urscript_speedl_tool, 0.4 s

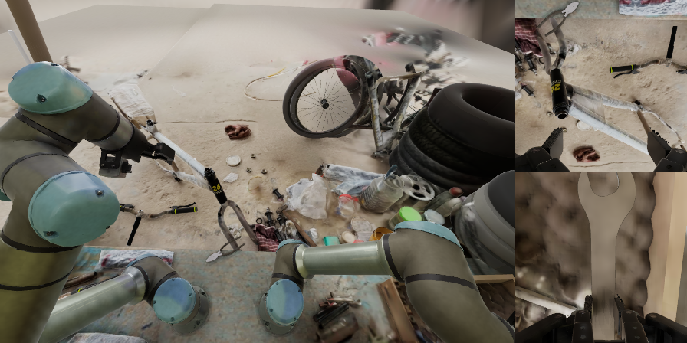R 846 813 16, -10 99 0, 4 1 -100, 25. L -286 407 402, 0 89 45, -100 -1 3, 87. Camera 1088, 2 74 67, 100 -3 0

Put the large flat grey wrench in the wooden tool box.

speedl(in_tool([0.005, 0.000, 0.055, 0.00, 0.00, 0.00]), a=5) # right
rq_move(254) # right
speedl(in_tool([0.000, 0.000, 0.000, 0.00, 0.00, 0.00]), a=5) # left
rq_move(1) # left
